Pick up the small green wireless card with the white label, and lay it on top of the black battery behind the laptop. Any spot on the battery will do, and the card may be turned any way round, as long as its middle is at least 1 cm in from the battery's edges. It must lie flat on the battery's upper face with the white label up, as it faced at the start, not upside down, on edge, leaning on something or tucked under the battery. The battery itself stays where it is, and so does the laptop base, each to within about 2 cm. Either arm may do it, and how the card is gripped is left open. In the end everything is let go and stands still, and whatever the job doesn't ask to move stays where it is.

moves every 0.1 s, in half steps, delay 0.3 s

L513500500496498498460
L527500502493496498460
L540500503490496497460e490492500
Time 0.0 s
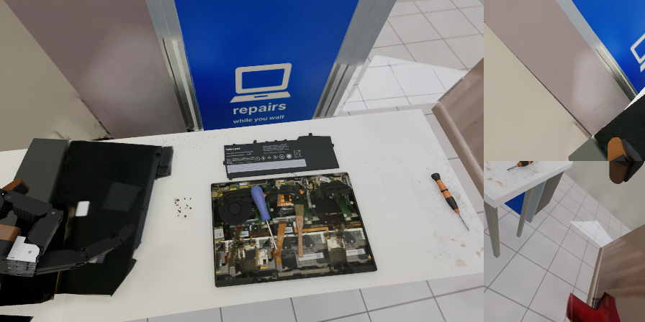C562 R687606271500563577400500500150e690598178 L420606295499538593600499501151e379589220

L548502501489494496460e484488499
L557504499486494495460
L567502502484492495460
L576500505482490493490
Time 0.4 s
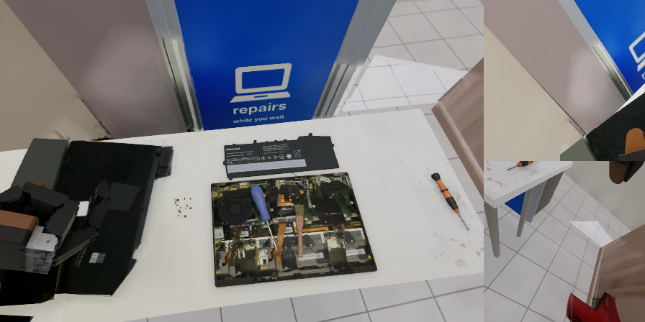C562 R687606271500563577400500500150e690598178 L428607295496545589600497506072e381589221

L585500506480490493489e536506528
L594500504478488491500e543506530
L597500502477488490500
L603500500476488491500
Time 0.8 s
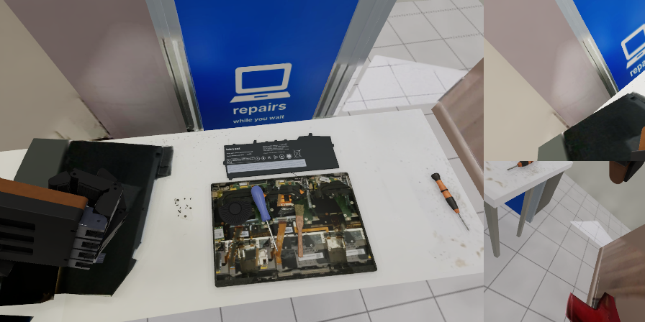C562 R687606271500563577400500500150e690598178 L445607296491559580599494516021e387591226

L608500496476486491500
L610500490474486489500
L610500487473486488500
L610500477473486488500
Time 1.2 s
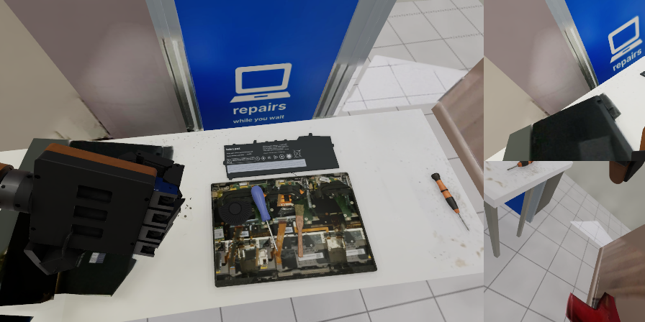C562 R687606271500563577400500500150e690598178 L467608295487574566595491528021e400593231

L607502466473486491500
L601500461473486491500
L597500456474486489500
L592502453476488491500
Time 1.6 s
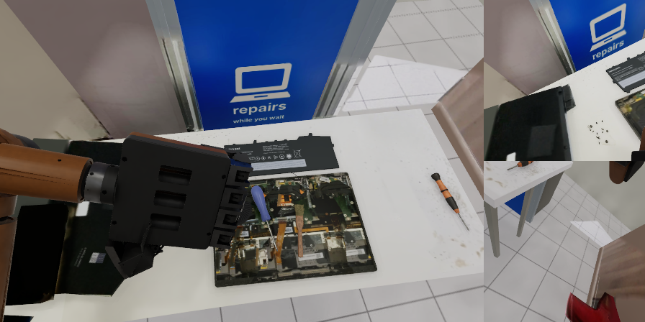C562 R687606271500563577400500500150e690598178 L494609289487590543590492544021e418597230

L588502451476488491500
L581502454485492494500e560508457
L573502455
L566500458
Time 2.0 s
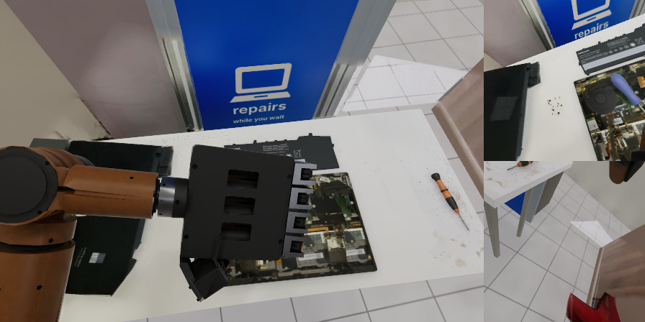C562 R687606271500563577400500500150e690598178 L514610279490597524584495554021e431599224

L560502460
L552502466
L544500472e498500494
L533500477e485500504
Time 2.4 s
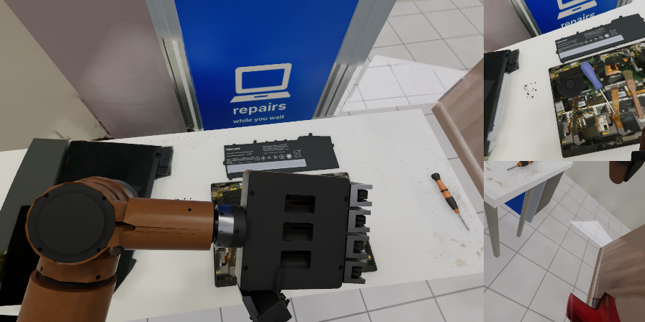C562 R687606271500563577400500500150e690598178 L528610270491597523584495554021e439599218

L524502482
L514500492
L503500498
hold
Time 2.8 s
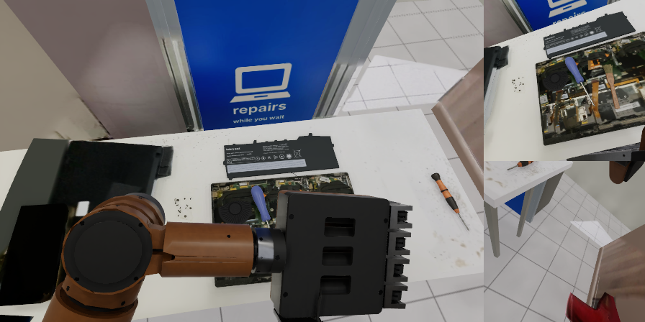C562 R687606271500563577400500500150e690598178 L535610266491597523584495554021e440599216

hold
L488506504504502499500
L476514508507506500500
L463524511510510500500
L452530516514512499500e440508507
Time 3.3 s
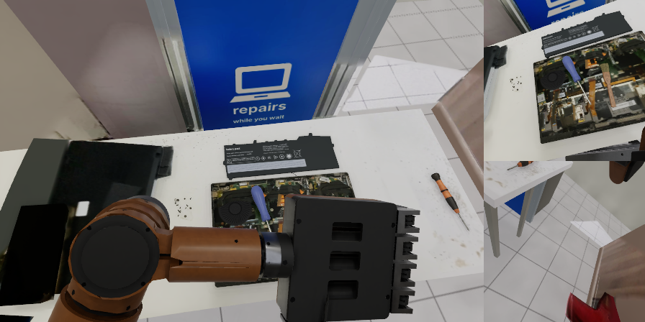C562 R687606271500563577400500500150e690598178 L534611266491596525585494553021e438599216

L440538517516514498500e432506506
L432544519517516500500
L428546521518516501500
L425548524520518500500
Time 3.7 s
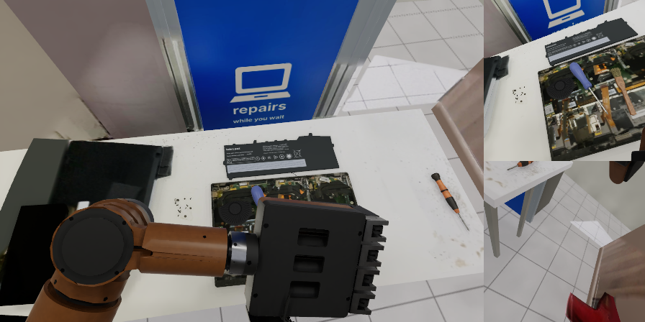C562 R687606271500563577400500500150e690598178 L524617269496593537589487543021e429601217

L428546521520516500500
L430544520520516500500
L438538517517514500500
L446534515513512500500
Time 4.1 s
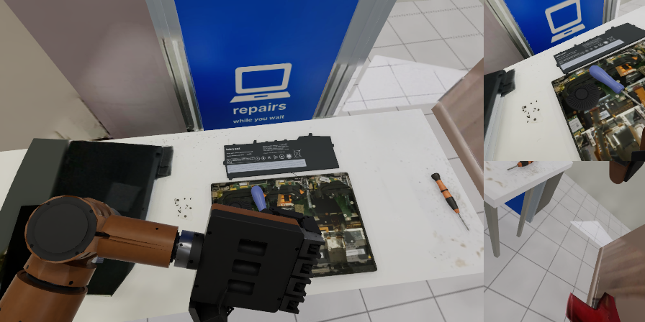C562 R687606271500563577400500500150e690598178 L507628275504584554594479526021e415600217

L458526511510510500500
L469518509507506500500
L485510504
L496504501
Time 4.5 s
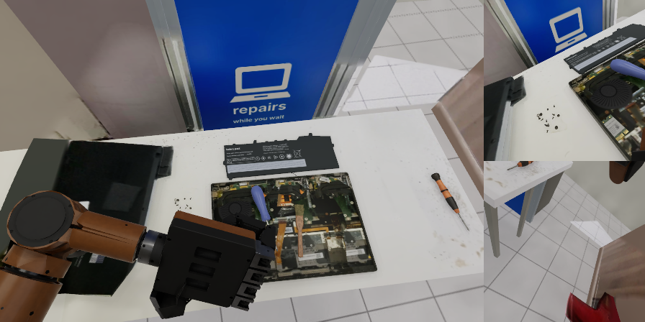C562 R687606271500563577400500500150e690598178 L497634278509578562596477516021e409600218

hold
hold
hold
L499500506
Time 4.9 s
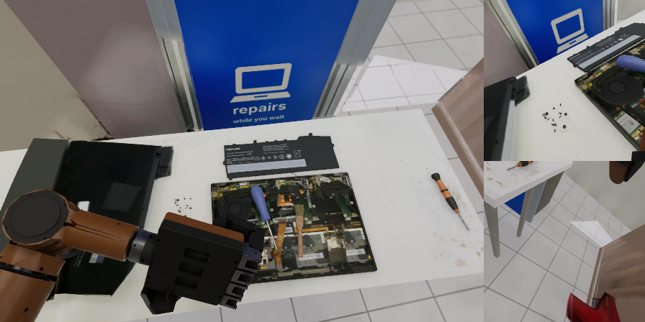C562 R687606271500563577400500500150e690598178 L495635279509578562596477514021e407599219

L501502512
L500502520
L499504526
L500506530
L501506532501502502500
L501508527
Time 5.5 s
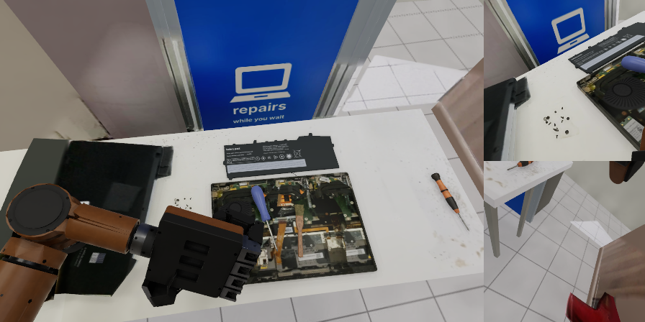C562 R687606271500563577400500500150e690598178 L495636284510578562596477514021e409598222

L500512523
L500514513
L500514503
L502508499
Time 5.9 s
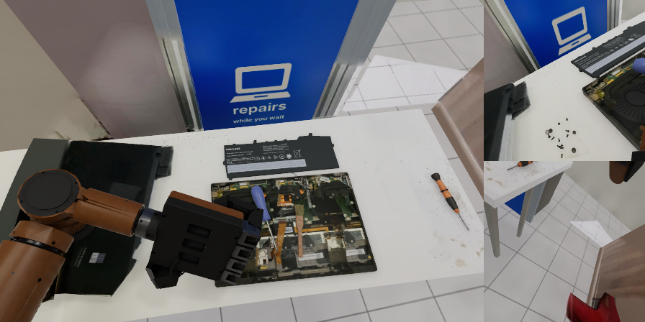C562 R687606271500563577400500500150e690598178 L495638289510577563596477513021e410597226

hold
hold
hold
L500500500
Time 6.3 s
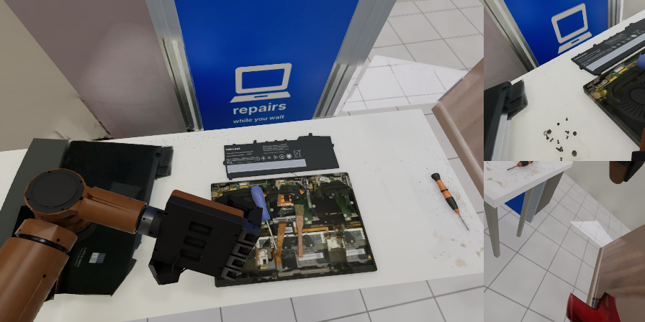C562 R687606271500563577400500500150e690598178 L495640289510577563596477513021e411597227

L500502500
L500504500
L500506500
L500504500
L500504500
L500504500
L500500500
hold
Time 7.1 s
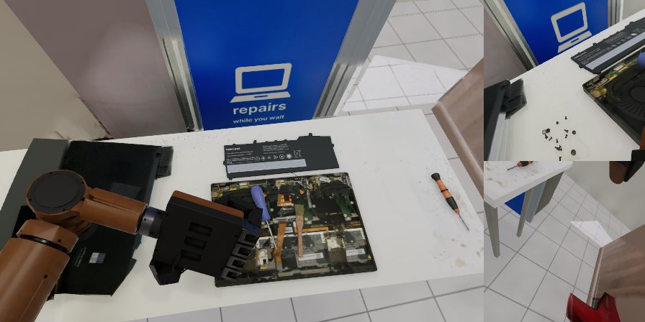C562 R687606271500563577400500500150e690598178 L495641289510577563596477513021e411597227

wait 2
L500502500
L498504501
L508502494
L519500486
L521500482500502500500
L513500488
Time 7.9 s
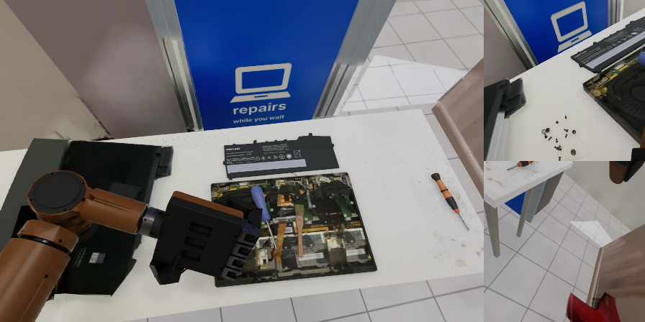C562 R687606271500563577400500500150e690598178 L495641289509577563596477513021e411597227

L512500489
L518502484500502500500
L521502482
L514500489
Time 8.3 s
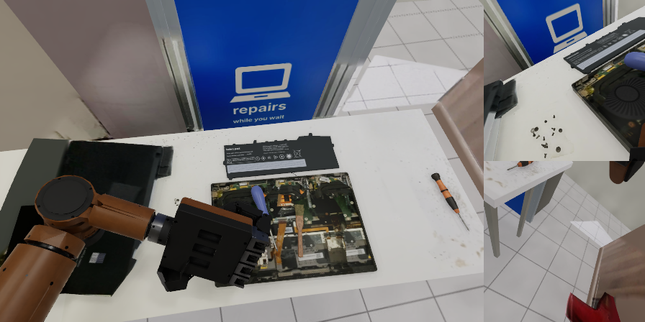C562 R687606271500563577400500500150e690598178 L499641286510577563597477513021e413598225

L513500488500502500500
L518500484500504500500
L520500483
L513500490
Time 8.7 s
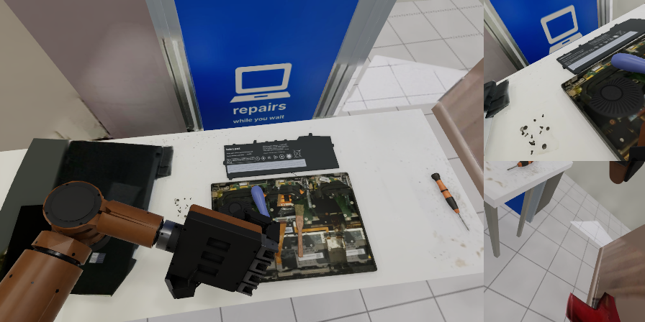C562 R687606271500563577400500500150e690598178 L503642282511577563597477511021e414599223

L513500488502502499500
L520500483
L521500482500502500500
L512500489
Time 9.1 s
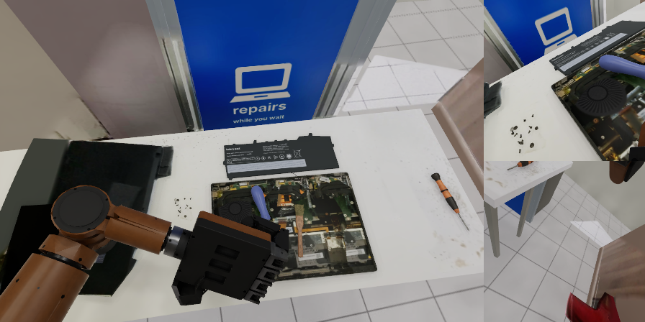C562 R687606271500563577400500500150e690598178 L507641279512577563597477509021e416599222

L513500490
L519500486500502500500
L522500483
L514500489500502500500
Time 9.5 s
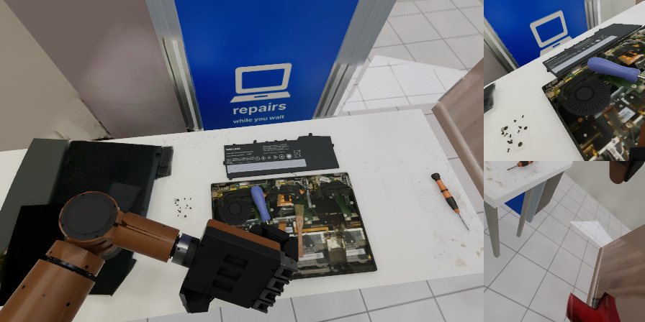C562 R687606271500563577400500500150e690598178 L510641276513577563597477508021e417600221

L514500489
L520500487498502501500
L522500486500504500500
L514500492
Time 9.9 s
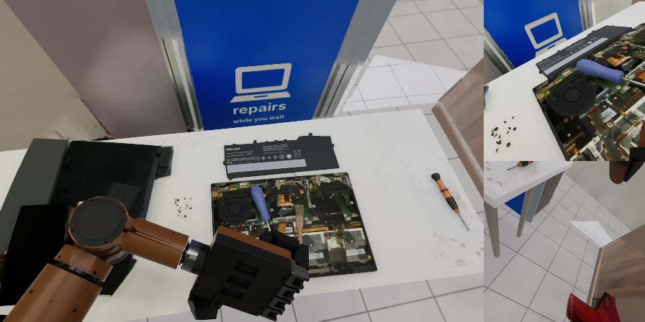C562 R687606271500563577400500500150e690598178 L514641274514577563597477507021e419600220

L514500492
L523500490
L526500488500502500500
L514500492
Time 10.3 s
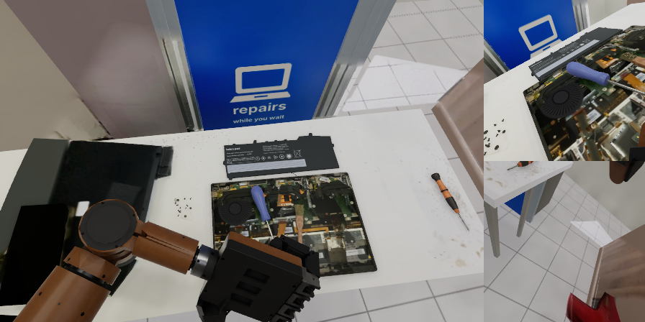C562 R687606271500563577400500500150e690598178 L518641271515576563597477505021e422600220

L515500496500502500500
L520500497
L520498497500502500500
L519500498
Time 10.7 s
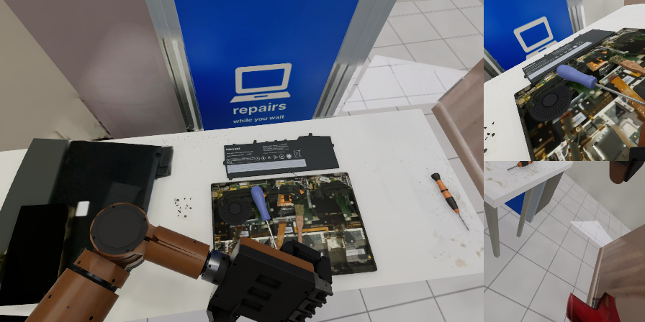C562 R687606271500563577400500500150e690598178 L522642270515576563597477504021e424600219

L519500498
L516500498500502500500
L513500498
L513500498
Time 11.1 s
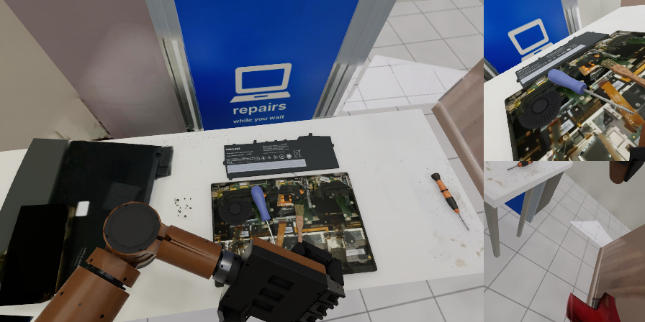C562 R687606271500563577400500500150e690598178 L526641270516576562597477503021e427599220

L512500499
L510500500500502500500
L509500498
L507498500
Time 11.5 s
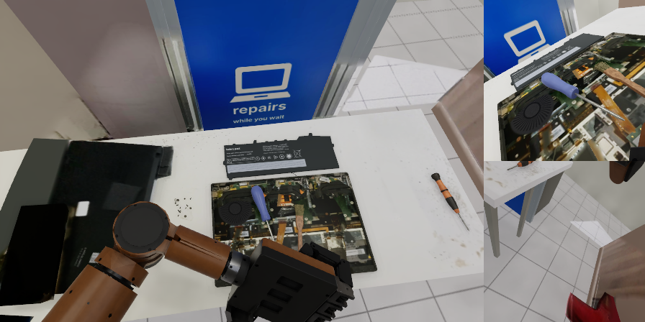C562 R687606271500563577400500500150e690598178 L529641269516576562597477502021e429599221

L507500500
L507500500
L507500500
L507500500500502500500
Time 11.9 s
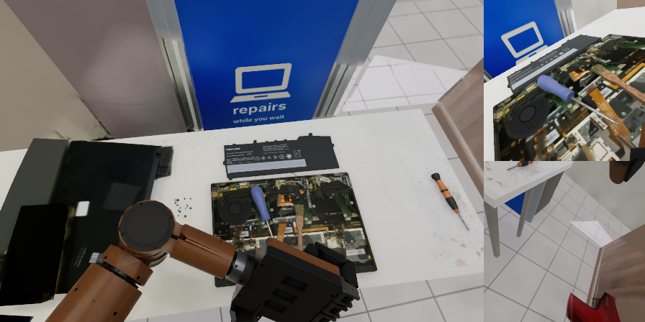C562 R687606271500563577400500500150e690598178 L531641269517576562597477502021e430599222

L506500501
L504500499
L504500499
L504500499
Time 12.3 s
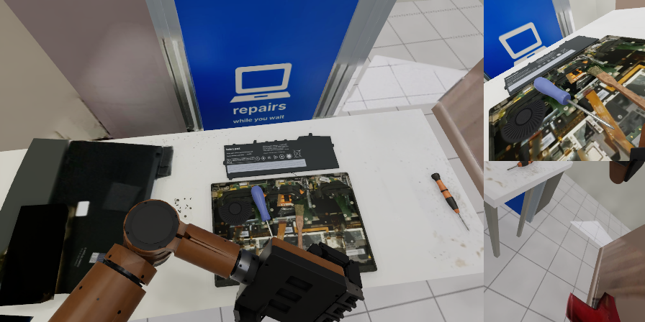C562 R687606271500563577400500500150e690598178 L532641269517576562597477501021e432598222

L504500499
L506500501
L506500501
L504500499
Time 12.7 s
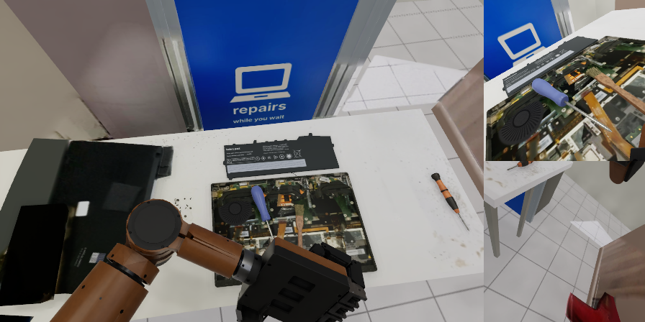C562 R687606271500563577400500500150e690598178 L533641269517576562597477501021e432598223

L504500499
L504500499
L504500499
hold
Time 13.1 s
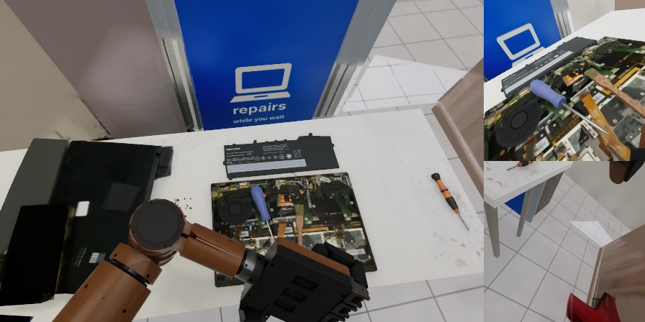C562 R687606271500563577400500500150e690598178 L534641269517576562597477501021e433598223

hold
hold
hold
hold
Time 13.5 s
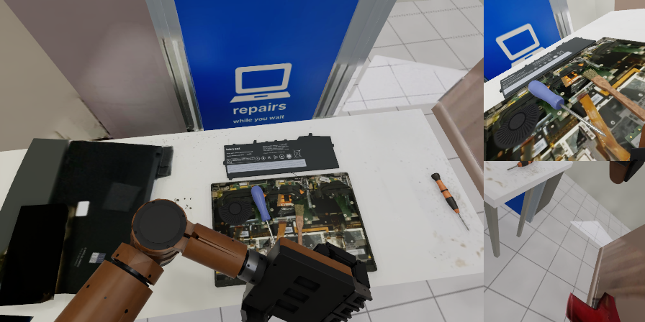C562 R687606271500563577400500500150e690598178 L535641269517576562597477501021e433598223

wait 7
L500494500
L500486500
L498478497
L497474492
L494482482500502500500
L488490471
L487494470500502500500
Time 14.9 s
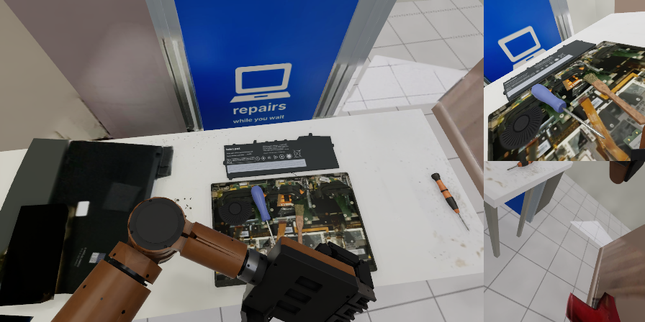C562 R687606271500563577400500500150e690598178 L534637268517577562597477501021e432598222

L490498470
L493498478500502500500
L494500485
L497500492
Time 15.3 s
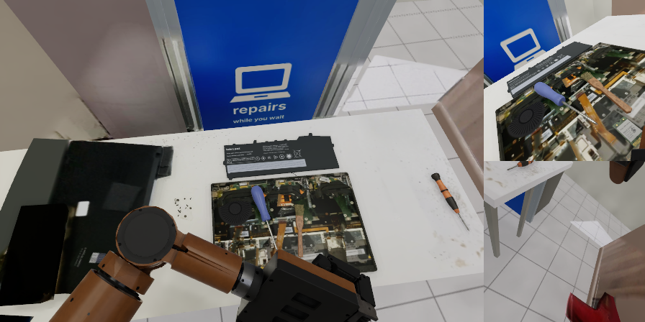C562 R687606271500563577400500500150e690598178 L532635261518577562597477499021e429600219

hold
hold
hold
L500500510500504500500
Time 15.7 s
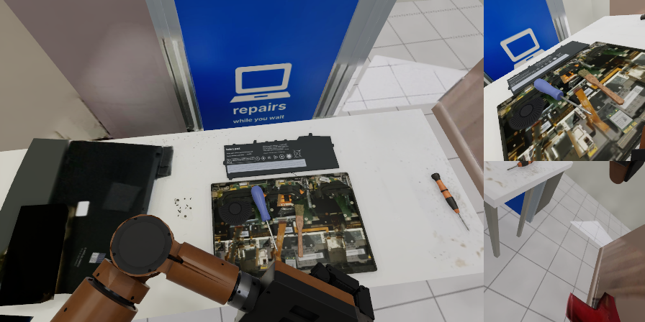C562 R687606271500563577400500500150e690598178 L531635260519577561597477499021e428600218

L502502519
L505502529500508500500
L505504536500512500500
L505508539500510500500
L505512536500510500500
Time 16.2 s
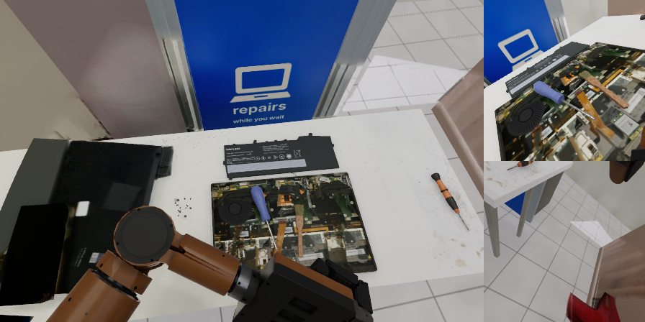C562 R687606271500563577400500500150e690598178 L532636263522577560597477494021e430598223

L504516522500508500500
L502518506
L500510500
hold
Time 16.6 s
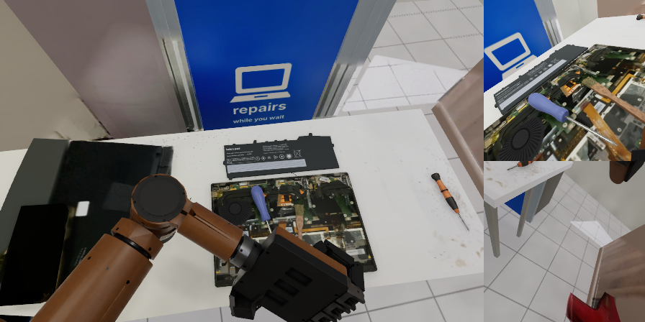C562 R687606271500563577400500500150e690598178 L533639270526576559596477487021e434594231

hold
hold
L500506500500502500500
L501512502
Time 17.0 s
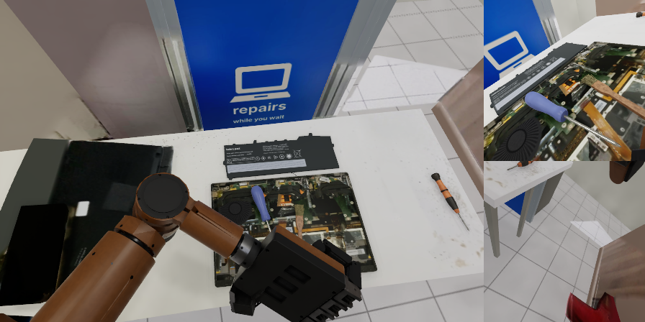C562 R687606271500563577400500500150e690598178 L533640270526577559596477486021e435593232

L505510496
L509504488498496501500
L513500490498492501500
L515500496500492500500
L516500501500490500500
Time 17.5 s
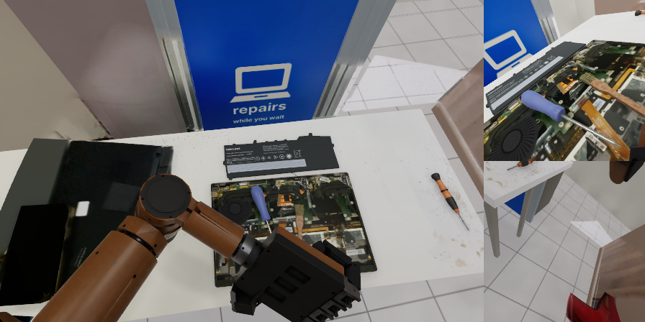C562 R687606271500563577400500500150e690598178 L534642270525577559597478488021e436594232

L516500501500486500500
L510500500502490499500
L508500504500482500500
L509500508500472500500
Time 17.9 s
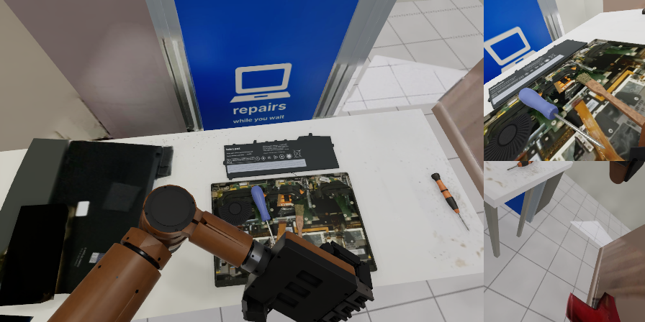C562 R687606271500563577400500500150e690598178 L537642270520577561597478496021e436596227

L506502501499484498500
L503502500494486499500
L505500506493478500500
L502502503494484499500
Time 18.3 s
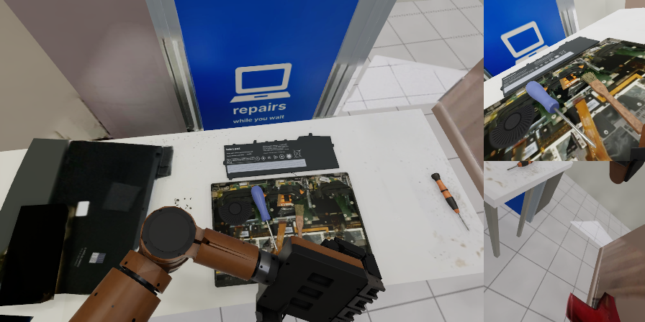C562 R687606271500563577400500500150e690598178 L539642271511577562597477512021e436599219

L502502503494484499500
L504500505492478499500
L502500503493484498500
L502502503494484499500e492504486
